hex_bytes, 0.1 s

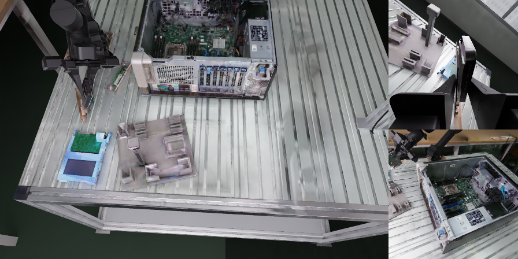R -299 593 426, 9 57 -81, -83 -41 -38, 13. Camera 749, 0 89 46, 100 0 0

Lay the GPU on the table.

7C78147DA7C48729B8FFF
